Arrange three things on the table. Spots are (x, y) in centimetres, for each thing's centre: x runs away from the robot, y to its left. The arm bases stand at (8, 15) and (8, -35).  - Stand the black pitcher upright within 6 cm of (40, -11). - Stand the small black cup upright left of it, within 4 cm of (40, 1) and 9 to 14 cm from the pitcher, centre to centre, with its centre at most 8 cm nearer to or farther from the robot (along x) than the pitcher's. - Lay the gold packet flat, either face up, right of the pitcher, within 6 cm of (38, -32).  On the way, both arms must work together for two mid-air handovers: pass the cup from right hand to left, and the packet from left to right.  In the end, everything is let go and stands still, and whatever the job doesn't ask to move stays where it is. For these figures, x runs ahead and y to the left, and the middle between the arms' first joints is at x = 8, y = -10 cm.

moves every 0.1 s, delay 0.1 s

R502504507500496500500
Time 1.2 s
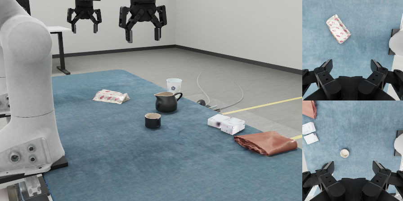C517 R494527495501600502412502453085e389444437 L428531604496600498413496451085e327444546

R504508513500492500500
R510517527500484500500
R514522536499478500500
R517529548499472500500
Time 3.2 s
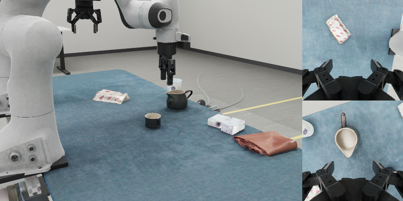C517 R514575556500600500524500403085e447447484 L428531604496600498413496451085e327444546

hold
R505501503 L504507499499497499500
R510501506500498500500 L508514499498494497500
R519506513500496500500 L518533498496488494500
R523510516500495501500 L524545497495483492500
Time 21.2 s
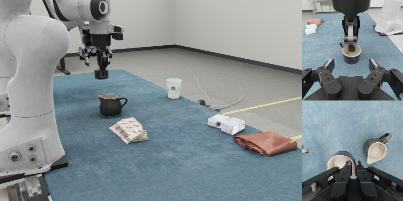C517 R450568565500600500534500406006e423438472 L444561582529553420406499466077e367438577

L502503494
L505508486
L508512481
L510516476
L511516477
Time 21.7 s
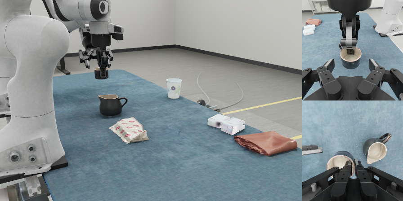C517 R450568565500600500534500406006e423438472 L446563576529553420406499466077e369438576

L508513482
L506510487
L504506493500500499460
L503505496500500500460
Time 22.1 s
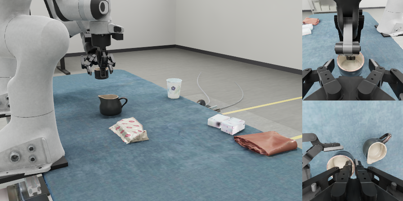C517 R450568565500600500534500406006e423438472 L449568569529553420406500466075e373439575

L501503498501500500460
L501501500501500500460
L500501499500500500460
L500501499500500500460
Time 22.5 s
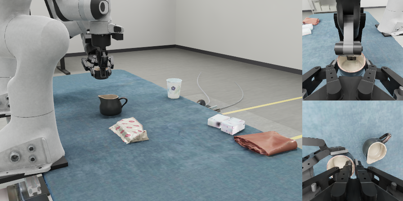C517 R450568565500600499534499406006e423438472 L449568569529553420406500466053e374439575

L500501499500500500460
R500499501500500500517
R500499501500500500517
R500495501500500500517
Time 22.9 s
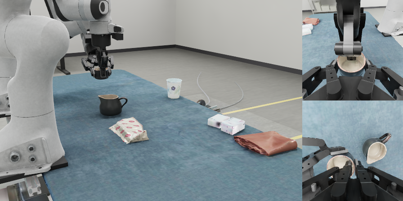C517 R450568565500600499534500406011e423438472 L449568568529553420406500466053e374439575

R499492499500500500508
R501482494 L501505502
R503474490 L500510501
R510473478 L498524501
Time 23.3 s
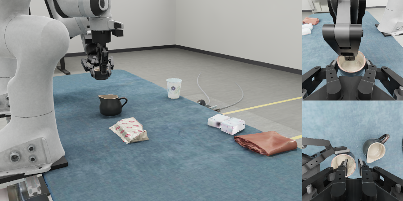C517 R451563565500600500534500406023e422438468 L449570568529553420406500466053e377439575

R516476469 L496533502
R521484460 L494541503
R521488458 L494543504
R514495469 L496538503
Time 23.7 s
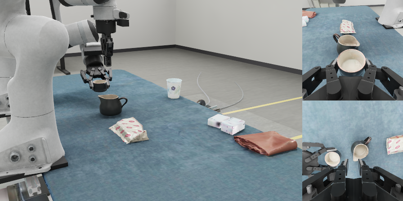C517 R458554553500600500533500406023e416436456 L447584569529553420406500466053e391445576

R508498481 L497534502
R501500494 L500521501
R500500497 L501513501
R500500498 L502505501
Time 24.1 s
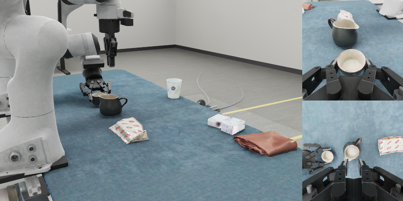C517 R461553547500600500534500406023e414436451 L445596570529553420406500466053e404453578

R500500498 L501504500
R500500498 L500503500
hold
hold
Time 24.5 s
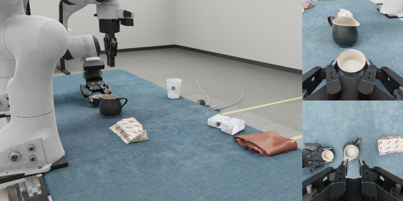C517 R461553546500600500534500406023e414436451 L445598570529553420406500466053e406454578

hold
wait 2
L500500500500500500523
L500499500500500500523
L500495501500500500523
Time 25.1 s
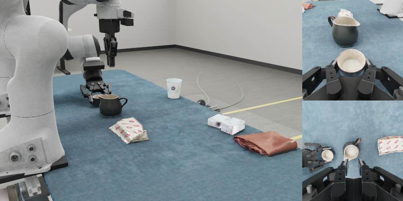C517 R461553546500600500534500406023e414436451 L445598570529553420406500466053e406454579

L499491502500500500515
L497478506500500501506
L495468508
L493455513
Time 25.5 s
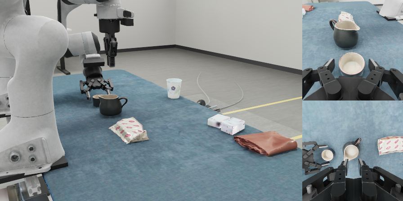C517 R461553546500600500534500406023e414436451 L445595571529553420406500466076e403452579

L491450515
L488456519
L486464520
L487481515
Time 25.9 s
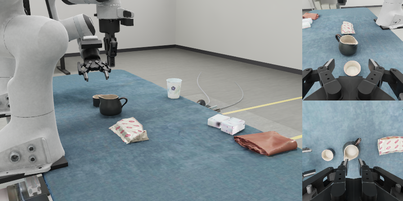C517 R461553546500600500534500406023e414436451 L442574578529553420406500466076e381441578

L491489511
L496496504
L499498501
hold
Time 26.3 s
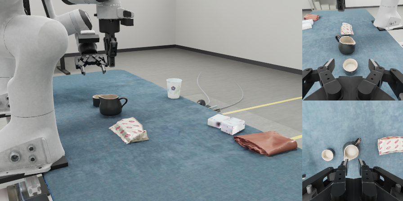C517 R461553546500600500534500406023e414436451 L439570582529553420406500466076e375440579

hold
hold
hold
hold
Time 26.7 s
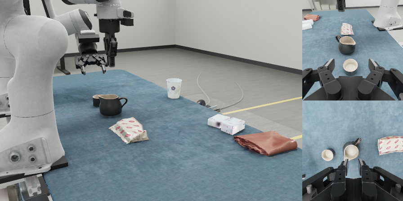C517 R461553546500600500534500406023e414436451 L439570582529553420406500466076e375440579

hold
hold
hold
hold
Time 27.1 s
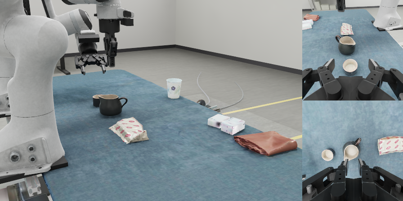C517 R461553546500600500534500406023e414436451 L439570582529553420406499466076e375440578

hold
hold
hold
hold
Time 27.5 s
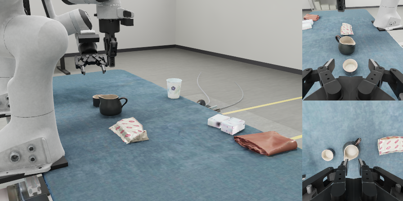C517 R461553546500600500534500406023e414436451 L439570582529553420406499466076e375440578

done
